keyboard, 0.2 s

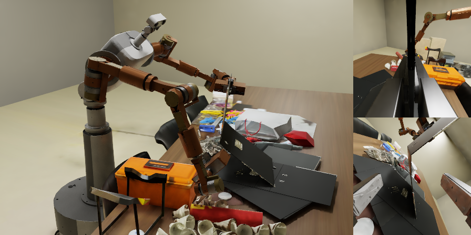R 171 687 1407, 33 0 94, 63 -74 -22, 69. L 256 514 1762, -19 1 -98, -98 -10 19, 2. Base. Camera 902, 0 34 94, 100 0 0

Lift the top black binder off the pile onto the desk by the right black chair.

R> d3 f9 w8 x1 L> a1 r6 w1 e1 j1 x2
